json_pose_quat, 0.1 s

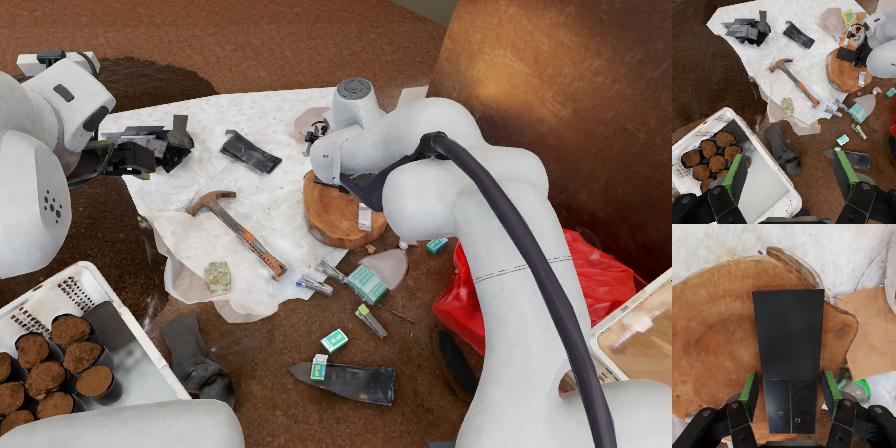R 731 -44 78, 12 0 -99, 95 -28 12, 67. L 347 302 588, 49 -2 -87, 4 -100 5, 88. Camera -111 17 1144, 55 -2 -83, -3 -100 0
{"right": {"position": [0.731, -0.044, 0.078], "rotation": [0.037, 0.799, 0.599, 0.048], "gripper": 0.067}, "left": {"position": [0.347, 0.302, 0.588], "rotation": [0.018, 0.967, 0.026, 0.252], "gripper": 0.088}}

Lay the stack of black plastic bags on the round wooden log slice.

{"right": {"position": [0.727, -0.045, 0.093], "rotation": [0.043, 0.799, 0.598, 0.049], "gripper": 0.068}}
